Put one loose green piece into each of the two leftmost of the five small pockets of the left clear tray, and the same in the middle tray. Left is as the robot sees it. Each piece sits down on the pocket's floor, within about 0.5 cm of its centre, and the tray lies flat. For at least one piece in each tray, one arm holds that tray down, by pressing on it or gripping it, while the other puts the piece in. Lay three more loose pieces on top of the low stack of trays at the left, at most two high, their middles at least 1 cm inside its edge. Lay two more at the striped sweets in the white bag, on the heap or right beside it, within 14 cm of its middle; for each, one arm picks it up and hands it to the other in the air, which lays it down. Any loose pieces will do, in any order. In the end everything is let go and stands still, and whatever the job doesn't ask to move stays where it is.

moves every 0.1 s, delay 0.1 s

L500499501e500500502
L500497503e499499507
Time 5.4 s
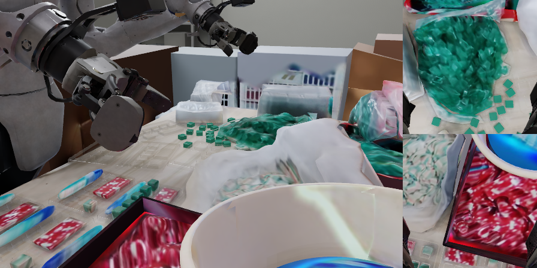C520 R488534348581557484483497402121e369531376 L533531488569555453444499417121e418527513

L500494505499500499500e498497515
L500492508499500498500e497495523
L500489510499500498500e496493531
L499487510498501498500e496489537
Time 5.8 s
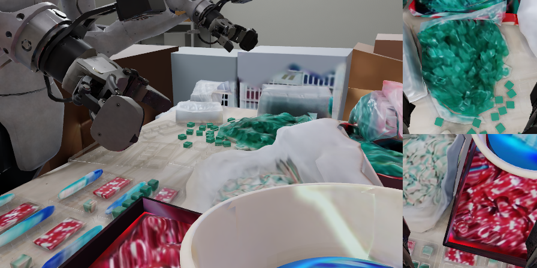C520 R488534348581557484483497402121e369531376 L533527491570553452444498417121e417524522

L499484510498502498500e496485542
L498484509499501499500e497480546
L497482507499502499500e497474549
L495483503498503500500e498468550
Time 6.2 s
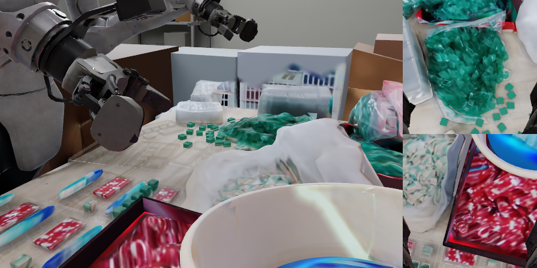C520 R488534348581557484483497402121e369531376 L533519494570549448443496418121e417516539

L495485501498502502500e501462550
L493487496499502503500e504456548
L492490492500503505500e508450545
L492494489500503507500e512445540
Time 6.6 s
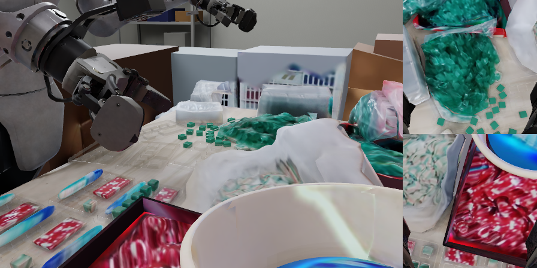C520 R488534348581557484483497402121e369531376 L532513493568548445442491419121e418503555

L492498487501502508500e516442534
L491504485502501509500e519440527
L489510484503500510500e523438520
L488516484504499511500e527439512
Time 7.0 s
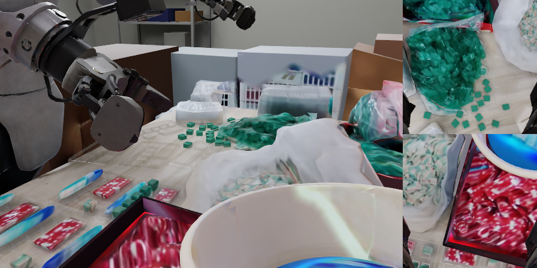C520 R488534348581557484483497402121e369531376 L529512487562555444443484420121e425480568

L487521484506499511500e531441504
L486526485508498511500e534444497
L484530488509498511500e535449490
L482532490510498511500e535455485
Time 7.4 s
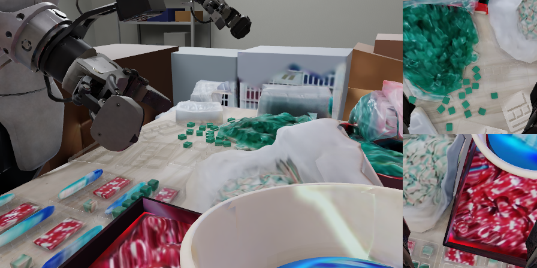C520 R488534348581557484483497402121e369531376 L525519482555568451449482416121e437457569

L481532493510497510500e534460480
L480531495511498509500e533465477
L480531499512498508500e531471475
L481529501511498506500e528477474
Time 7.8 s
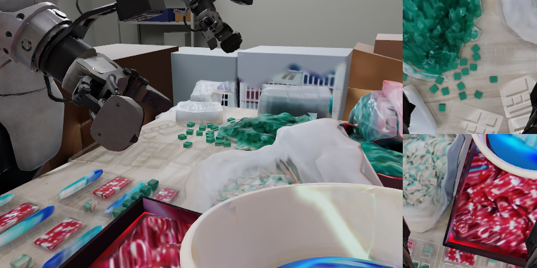C520 R488534348581557484483497402121e369531376 L517533480546582467456489411121e452440560

L482525502510499505500e524481475
L484522503510500505500e521486478
L487517503508500504500e517490481
L491512502505500502500e512494486
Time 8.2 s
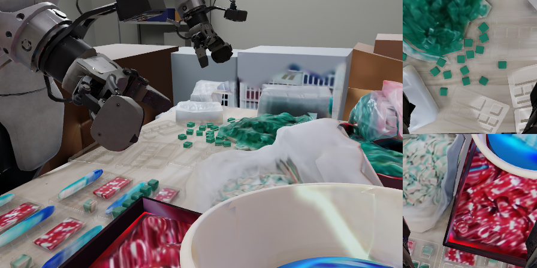C520 R488534348581557484483497402121e369531376 L511541481542588478458498409121e460434552

L494507502503500501500e507497492
L496504501e503499496
L498502500
hold
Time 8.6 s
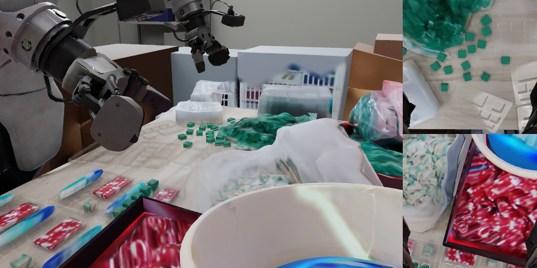C520 R488534348581557484483497402121e368531376 L510543481541589480458500409121e462433549

hold
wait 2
R499504511500496500460 L499504502501500501460
R497507523500492500460 L498506504501499502460
R496511532500488500460 L498508506501499502460
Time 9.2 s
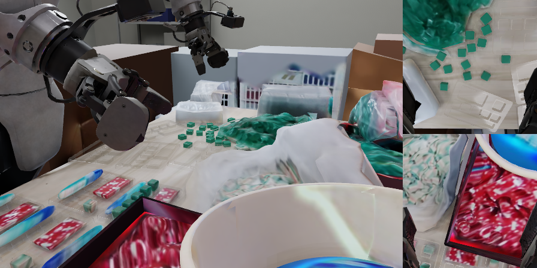C520 R487536352581557488488497401090e367531376 L509544482540590481458500409090e463433549

R495512535500487500460 L498509507501499502460
R495512531500489501460 L498509507501499502460
R495511532500490501460 L498509506501499502460
R496511535500489500460 L498509506501499502475
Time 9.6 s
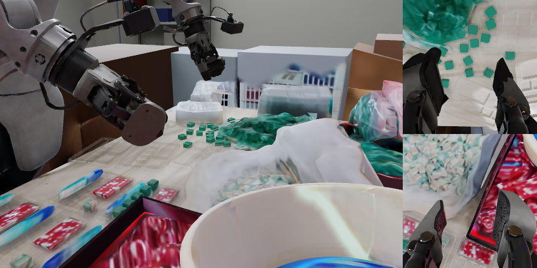C520 R486540363582557500502497400043e363530376 L508547484538591483459500409041e463434549

R495512537500488500464 L498510507500499502488
R495513537500488501478 L498510507500499502500
R495514537501488501495 L498510507501499502500
R495514536501489501500 L498509506501500502500
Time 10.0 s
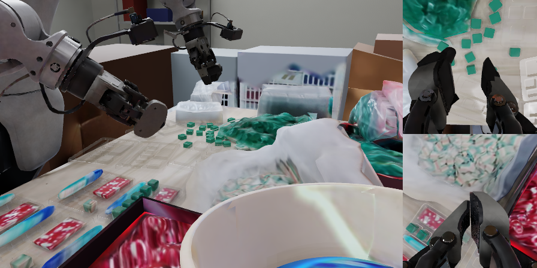C520 R485544379581557515520497402000e359529376 L507551487535592484460499408023e464435548

R494514536500489501500 L498509506501500502500
R495513537500488500500 L498510508501499502500
R495514536500488500500 L498510507501499502500
R494515535500489501500 L498510507501499502500
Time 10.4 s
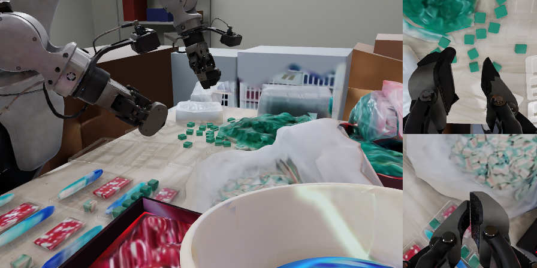C520 R483549393577557528536497407000e358529376 L506555489533593485461499408023e465436548

R493514536500489501500 L498510507501499502500
R494513536500488500500 L498510507501499502500
R494512536500488500500 L498510507501499502500
R493512535500489501500 L498509506501499502500
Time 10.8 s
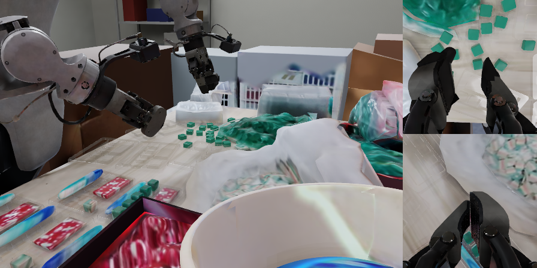C520 R481553406572557539549498413000e359529375 L505558491531594487462500408023e465437548

R493511536500489501500 L498509506500499502500
R492511536500488500500 L498510506500499502500
R492510536501488500500 L498510508501499502500
R491511535500489500500 L498510507501499503500
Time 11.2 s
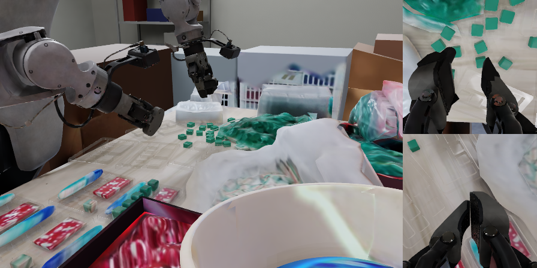C520 R478558420565558550562498422000e361529375 L504562494528595488463499407023e466439547

R491510536500489500500 L498510506
R489510537501488500500 L498510506501499502500
R489509536501488500500 L498510506
R488510535500489500500 L499510506501500502500
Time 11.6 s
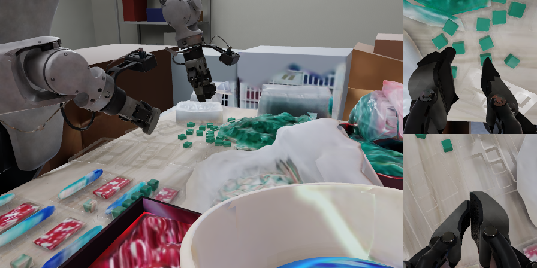C520 R474562434556557560574498433000e364530376 L503566496525596489464499407023e467440546

R488508536500489500500 L499510506501500502500
R487508536500488500500 L499509506501499502500
R487508535501488500500 L498510505501499502500
R486508535501489500500 L498510505501499502500
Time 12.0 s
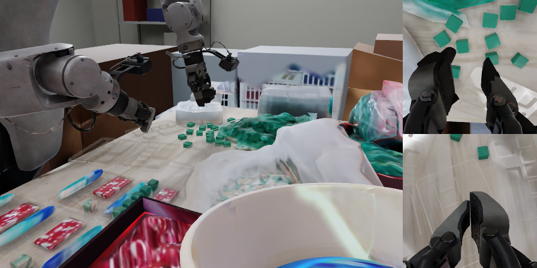C520 R469566447545557568584498445000e367531378 L502570499523597491465499406023e469442545

R486508534500489500500 L498510505500499502500
R485508535500488500500 L499510504500499502500
R486508535500488500500 L500511504501499502500
R486508534500489500500e520501500 L500511504501500502500
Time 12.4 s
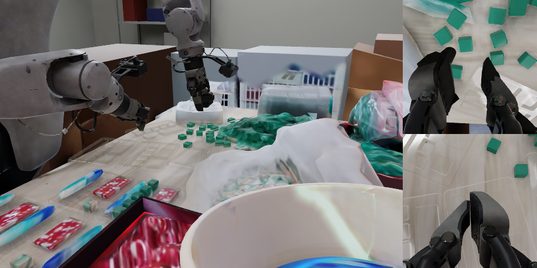C520 R464569461534558574591499460000e372532380 L501574501520598492466499406023e470444544

R486508534501487500500e525500497 L499511503501499503500
R485510533500485500500 L499511503501499503500
R491508522499490500500 L500507501
R493505521500489500500 L500506501501499502500
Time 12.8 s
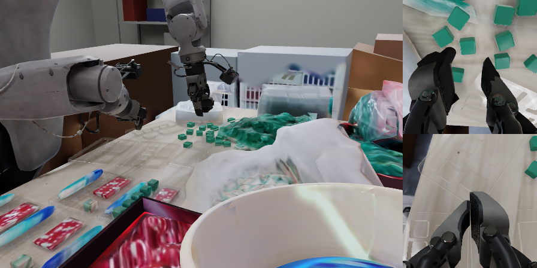C520 R458573475519557580597499477000e381532380 L500579502517598494467499406023e472447542

R491507523501485500500e535496496 L500507500501499503500
R493508522500490500500e531496495 L501508500501499503500
R496510515498496499500 L501507500501499503500
R495508513 L501505500501499503500e507500488
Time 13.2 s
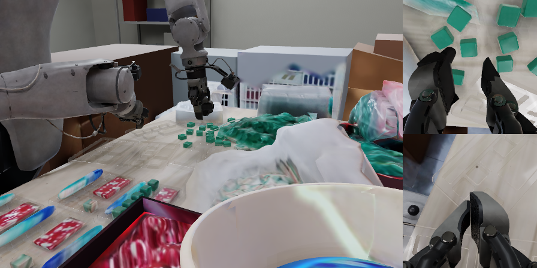C520 R456576482509557582599499490000e389531380 L500581502513599495468499405023e474448539

R495507513 L501504500501499503500e507498487
R497506510e508498499 L502503501502499502500
R497506508e510498496 L502502501501499502500
R499506504 L500502500501499503500
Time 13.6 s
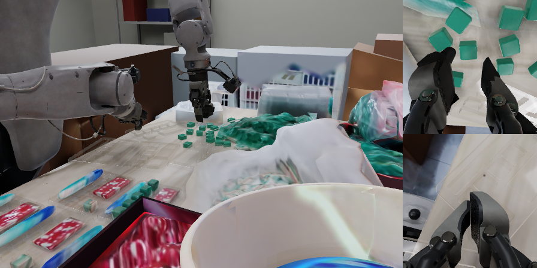C520 R454578487508557582600499490000e391530382 L500583502509600497470500405023e476448535

R499507503 L501502500501499503500
R499505504 L502502499501499503500
R499503505 L501502500501499503500e506498488
R499503505 L501501500501499503500e506497487
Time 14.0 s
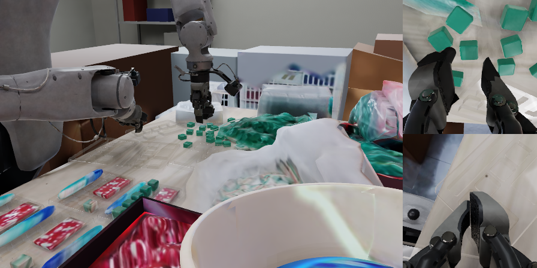C520 R454580488508557582600499490000e393530382 L499584502504600498472499404023e478449533

R499504505 L502500501502499503500
R499502503e506499498 L503500501
Re505499496 L502500500
hold
